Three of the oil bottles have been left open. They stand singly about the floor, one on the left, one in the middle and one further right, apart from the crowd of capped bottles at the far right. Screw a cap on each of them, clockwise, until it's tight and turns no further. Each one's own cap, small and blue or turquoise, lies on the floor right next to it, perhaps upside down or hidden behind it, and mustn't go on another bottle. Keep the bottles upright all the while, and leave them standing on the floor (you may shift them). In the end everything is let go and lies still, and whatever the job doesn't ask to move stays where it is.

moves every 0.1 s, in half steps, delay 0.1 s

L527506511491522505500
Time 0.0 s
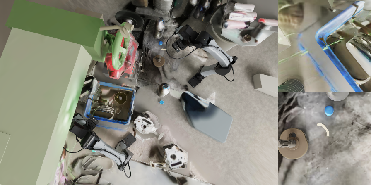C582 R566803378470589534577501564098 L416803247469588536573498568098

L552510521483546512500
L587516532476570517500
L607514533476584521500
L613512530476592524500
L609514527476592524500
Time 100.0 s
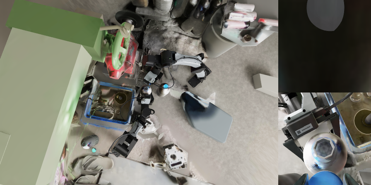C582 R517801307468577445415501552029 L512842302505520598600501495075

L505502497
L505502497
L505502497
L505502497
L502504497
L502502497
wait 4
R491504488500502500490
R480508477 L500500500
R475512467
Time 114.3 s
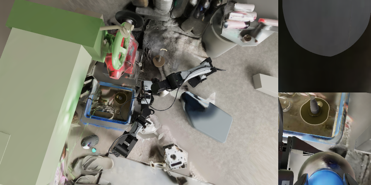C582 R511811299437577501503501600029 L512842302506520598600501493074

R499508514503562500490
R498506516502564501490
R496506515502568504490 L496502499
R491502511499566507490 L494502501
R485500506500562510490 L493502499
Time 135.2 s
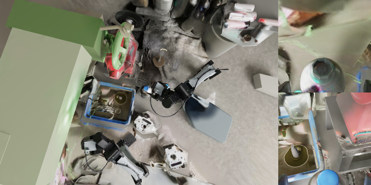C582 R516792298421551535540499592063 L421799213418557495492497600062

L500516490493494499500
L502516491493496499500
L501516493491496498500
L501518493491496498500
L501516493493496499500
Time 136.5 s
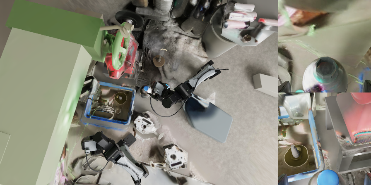C582 R516792298421551535540499592063 L421800212418557493490498599062

L498510496
L498508496
L500508497
L500508497
L498508496
L498508496
L498508496
L498508496
L482522496
L465536496
L464544494492500497500
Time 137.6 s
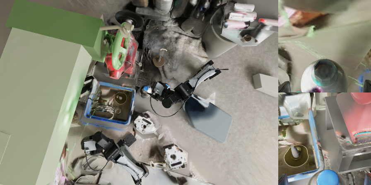C582 R516792298421551535540499592063 L419801212417556492488497599062

L467548500491506493500
L473540505492508491500
L477538507492508491500
L481532508495508491500
L484530508495506491500
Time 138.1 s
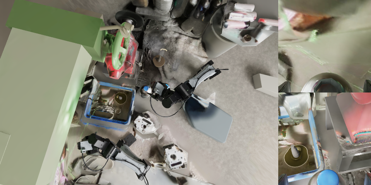C582 R516792298421551535540499592063 L413807211417555489486499599062

L489524507496506492500
L492520507497504495500
L498510506498504496500
L502504504500504497500
L502504504
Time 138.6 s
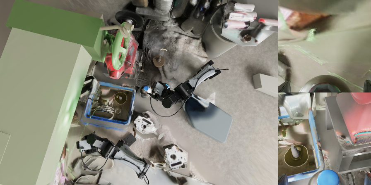C582 R516792298421551535540499592063 L411808212418556490488500599062

L500504503
L500504503
L500504503
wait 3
L502502501500502497460
L500502500501502498460
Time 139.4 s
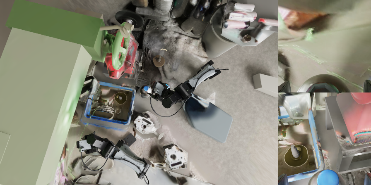C582 R516792298421551535540499592063 L411809212418557491489500599052

L500502500500500500460
L502502501500502500476
L500502503500502500476
L500502503500502500476
hold
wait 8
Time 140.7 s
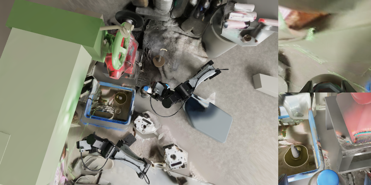C582 R516792298421551535540499592063 L411809212418557491489500599025

L502480501498500503490
L502460497497500508490
L503420500497502510490
L506382502497504513490
L515348520499518517490
L523322533506528525490
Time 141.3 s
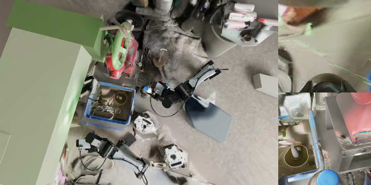C582 R516792298421551535540499592063 L413807214423563492495507600024

L536306541515538532490
L544314545519544530490
L554344545516550525490
L557368547514552521490
L560386550512554520490
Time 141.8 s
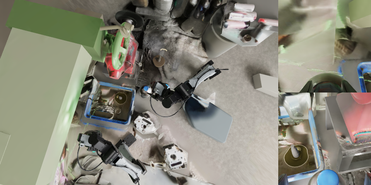C582 R516792298421551535540499592063 L422783226423561521528503596024

L561396548515554520490
L565408546518554519490
L568416543519554518490
L572424541519554515490
L574428538520554513490
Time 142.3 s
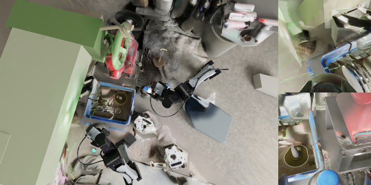C582 R516792298421551535540499592063 L436775239439560551566503575024

L577432535521554512490
L579434532523554510490
L583436527522554507490
L587438522523554506490
L589438516523554503490
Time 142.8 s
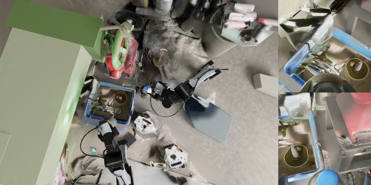C582 R516792298421551535540499592063 L453773249466560573591502541024

L590438512523554503490
L591436507524554501490
L594436503524554499490
L596434497525552497490
L599432494525552494490
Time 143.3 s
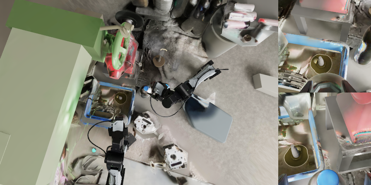C582 R516792298421551535540499592063 L475773254501561579600502498024

L598432488525550491490
L596428484524546489490
L603424476524546486490
L605422476524544483490
L605424473523536480490
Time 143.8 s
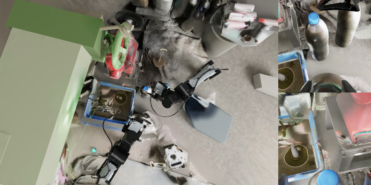C582 R516792298421551535540499592063 L501772251535562570588502453024

L601424472522530479490
L597428470517524478490
L595430470516518477490
L595434470517512475490
L595438473515506474490
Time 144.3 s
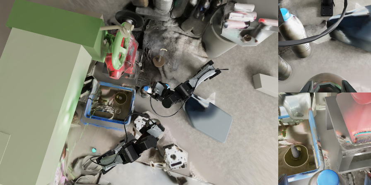C582 R516792298421551535540499592063 L529771243556562554568503426024

L591448475514500473490
L590456479511498473490
L588472482511494473490
L585492485508492476490
L581516490506490482490
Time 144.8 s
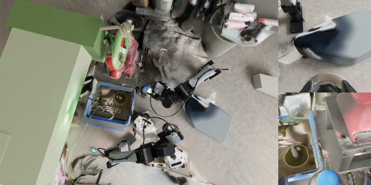C582 R516792298421551535540499592063 L555774234567557547557502418024

L578524495505490484490
L566530503506488482490
L557532509508488481490
L530530513508486481490
L510528516508486483490
